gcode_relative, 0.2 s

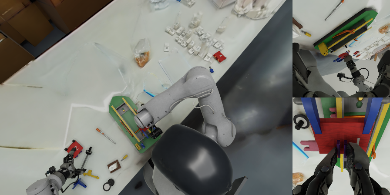R 320 -50 158, 5 2 -100, 15 99 3, 16. L 441 342 253, 17 -54 -83, 79 -43 44, 119. Camera 209 44 1186, 20 -22 -95, -74 -68 0

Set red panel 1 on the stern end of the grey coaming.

T1 G91 G1 X-15.0 Y21.1 Z-23.2 A-0.7 B1.9 C-0.1 S0.0
T2 G91 G1 X0.0 Y0.0 Z0.0 A0.0 B0.0 C0.0 S120.0
